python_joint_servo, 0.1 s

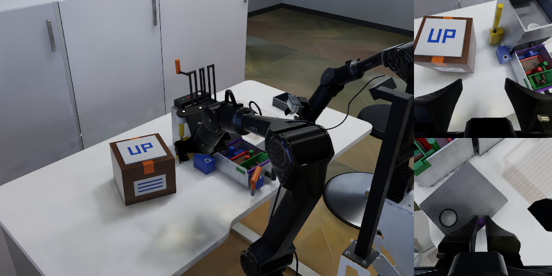R joints -6 90 -46 40 43 -84, 313 -225 46, 29 37 -89, 76 -65 -2, 14. L joints -13 74 -54 -8 38 6, 328 190 152, 55 -16 -82, -29 -96 0, 81. Camera -366 801 762, 63 -58 -52, -68 -73 0
right.servo_j([-0.112, 1.572, -0.811, 0.694, 0.744, -1.462])
right.gripper.move(0.014)
left.servo_j([-0.234, 1.292, -0.937, -0.135, 0.656, 0.109])
left.gripper.move(0.081)

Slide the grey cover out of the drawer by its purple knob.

right.servo_j([-0.119, 1.591, -0.770, 0.741, 0.682, -1.522])
right.gripper.move(0.000)
left.gripper.move(0.082)
